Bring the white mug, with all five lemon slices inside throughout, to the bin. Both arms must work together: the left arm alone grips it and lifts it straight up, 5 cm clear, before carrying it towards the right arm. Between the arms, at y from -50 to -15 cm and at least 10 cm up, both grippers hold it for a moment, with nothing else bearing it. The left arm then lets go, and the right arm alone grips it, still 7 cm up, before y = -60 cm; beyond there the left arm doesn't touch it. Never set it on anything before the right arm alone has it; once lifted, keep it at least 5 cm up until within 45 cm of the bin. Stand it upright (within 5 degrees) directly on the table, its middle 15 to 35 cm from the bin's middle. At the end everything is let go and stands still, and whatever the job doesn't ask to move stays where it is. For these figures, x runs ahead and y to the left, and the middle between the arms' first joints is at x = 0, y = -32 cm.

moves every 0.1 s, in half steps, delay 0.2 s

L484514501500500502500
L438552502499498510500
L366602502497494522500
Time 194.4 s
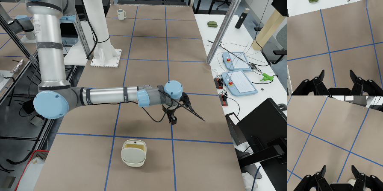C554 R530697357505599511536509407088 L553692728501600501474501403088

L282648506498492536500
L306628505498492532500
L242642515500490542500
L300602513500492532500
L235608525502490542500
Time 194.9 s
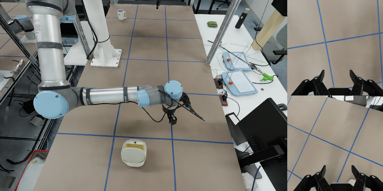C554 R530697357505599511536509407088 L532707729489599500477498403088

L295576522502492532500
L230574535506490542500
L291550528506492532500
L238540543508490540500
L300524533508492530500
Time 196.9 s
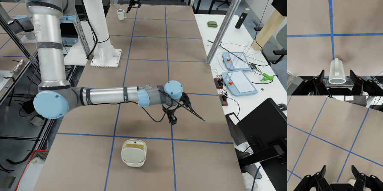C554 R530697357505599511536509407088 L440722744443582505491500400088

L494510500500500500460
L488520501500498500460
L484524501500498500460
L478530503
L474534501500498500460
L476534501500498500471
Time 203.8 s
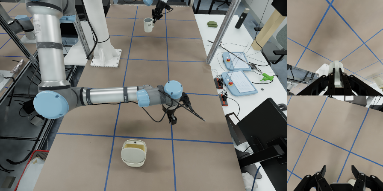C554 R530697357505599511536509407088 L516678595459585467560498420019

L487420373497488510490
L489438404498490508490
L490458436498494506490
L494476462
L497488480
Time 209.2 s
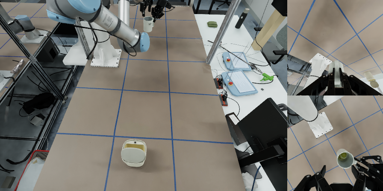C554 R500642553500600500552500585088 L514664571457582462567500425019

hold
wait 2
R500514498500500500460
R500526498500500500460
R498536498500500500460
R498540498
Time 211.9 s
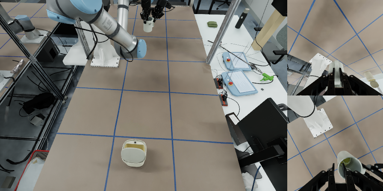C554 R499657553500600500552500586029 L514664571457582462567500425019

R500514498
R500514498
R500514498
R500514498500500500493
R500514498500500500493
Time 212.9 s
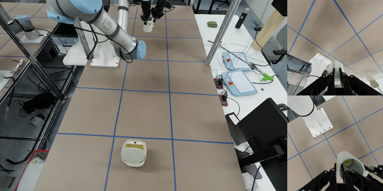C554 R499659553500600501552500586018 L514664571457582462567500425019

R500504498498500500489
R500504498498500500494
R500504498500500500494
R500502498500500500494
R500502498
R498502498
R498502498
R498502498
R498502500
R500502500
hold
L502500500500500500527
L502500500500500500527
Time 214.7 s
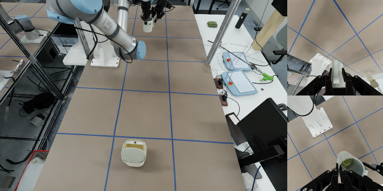C554 R499660553500600500552499586006 L514664571457582462567500425043

L538424534
L551398545
L557382553
L545404544
L530432530
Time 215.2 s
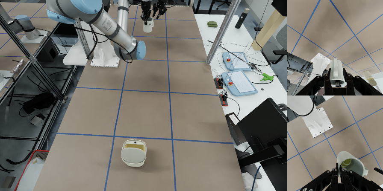C554 R499660553500600500552500586006 L519656575457582462567500425045

L515460517
L506480508
L502492504
L502496502
hold
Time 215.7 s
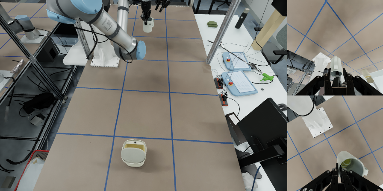C554 R499660553500600500552500586006 L524646580457582462567500425045

hold
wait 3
R508508492500504500494
R528526468498512500494
R562556430496528500494
R601592378494546498494
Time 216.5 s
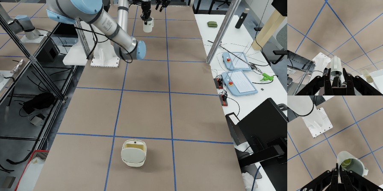C554 R499660553500600500552500585006 L524645580457582461567500425045

R638624320492564498494
R617606343494556498494
R636620292494568496494
R601588338496552498494
R619606275494568496494
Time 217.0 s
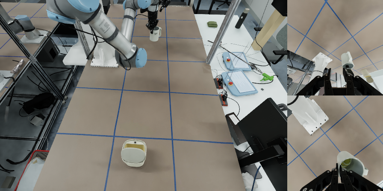C554 R513672535501600498570501572006 L524645580457582461567500425045

R590580323496554498494
R608598247496572496494
R581576299496558496494
R590590220496576496494
R566568278498560496494
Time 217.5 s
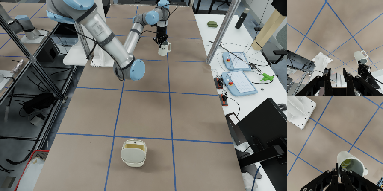C554 R530686506501600495589501546006 L524645580457582462567500425045

R567578200498578494494
R545558265500562496494
R536564189500580494494
R522548258500562496494
R505552191502578494494
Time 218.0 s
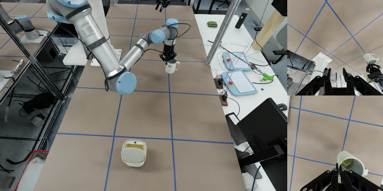C554 R541698468502600493599499512006 L524645580457582462567500425045

R496538262502560496494
R473540205502576496494
R473528275502558496495
R449530230504572496495
R454522296502556496494
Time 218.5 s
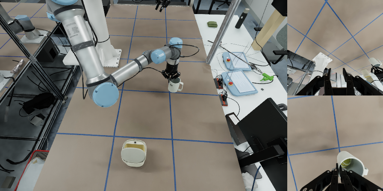C554 R542704428502600493597497477006 L524645580457582462567500425045

R430522262504566496494
R410520251506570494495
R423516300504556496495
R413514307506556496495
R414512335506550496495
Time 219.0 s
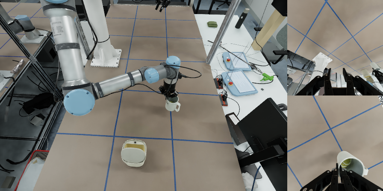C554 R534708393502600494584495446006 L524645580457582462567500425045

R426510368504542498495
R447506407502530498495
R465504442502518500495
R480502467500510500495
R489502483
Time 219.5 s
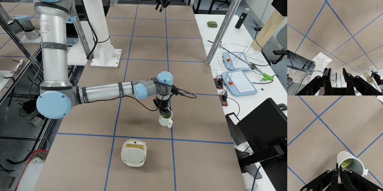C554 R523709370503600496569495428006 L524645580457582462567500425045

R493502490
R496502494
R496502496
hold
hold
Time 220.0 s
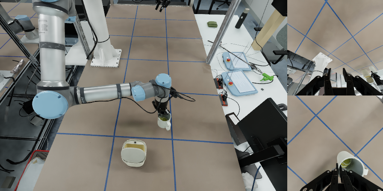C554 R521709367503600496567495426006 L524645580457582462567500425045

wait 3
R502512500
R502524502
R502536502
R500544502
R500546502
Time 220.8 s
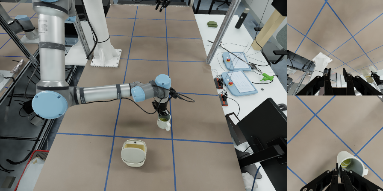C554 R521711367503600495566495425006 L524645580457582462567500425045

R500548502
R500550502
R500550502
R500550502
R500550502
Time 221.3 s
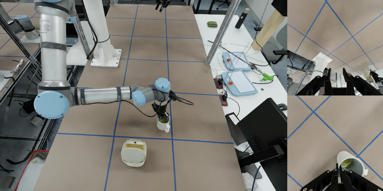C554 R521717367503600495566495425006 L524645580457582462567500425045

R500542502
R500536502
R500528502
R500522502
R500518502
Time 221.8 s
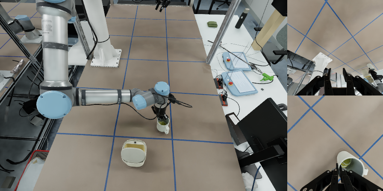C554 R521724367503600495566495425006 L524645580457582462567500425045

R500514502
R500510502502500500531
R500508502502500500531
R500504502500500500531
R500504502500500500531
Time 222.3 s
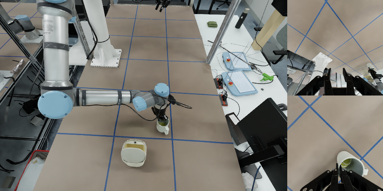C554 R521726367503600496566495425006 L524645580457582462567500425045

R500502502500500500525
R500502502500500500509
R500488502
R500474500
R500438500
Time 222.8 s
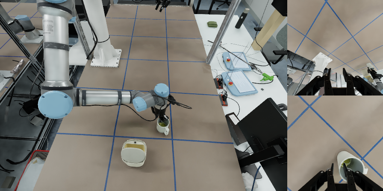C554 R521727367503600496566495425037 L524645580457582462567500425045

R500402500
R500368500
R500344500
R498372498
R498408498
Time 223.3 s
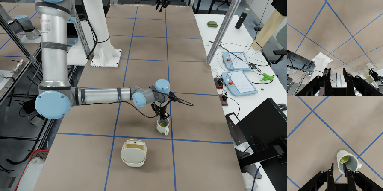C554 R521717367503600496566495425036 L524645580457582462567500425045

R498446500
R500470500
R500484500
R500492500
hold
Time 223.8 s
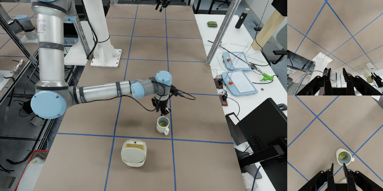C554 R521704367503600496566495425036 L524645580457582462567500425045

hold
R500504500
R500504500
R500504500
R500504500
R500506500
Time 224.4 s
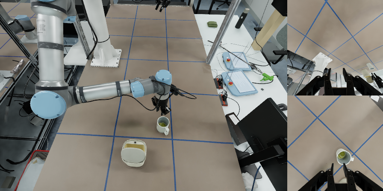C554 R521703367503600496566495425036 L524645580457582462567500425045

R498504500
hold
hold
hold
hold
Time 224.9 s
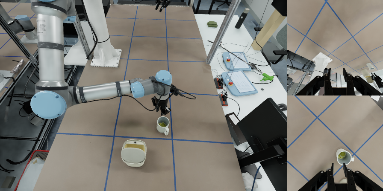C554 R521703367503600496566495425036 L524645580457582462567500425045

hold
hold
hold
hold
hold
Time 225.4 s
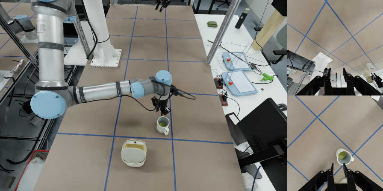C554 R521704367503600496566495425036 L524645580457582462567500425045

hold
hold
hold
hold
hold
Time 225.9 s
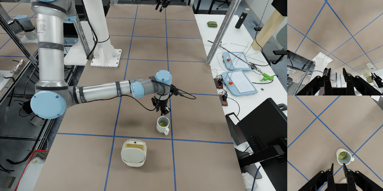C554 R521703367503600496566495425036 L524645580457582462567500425045

done
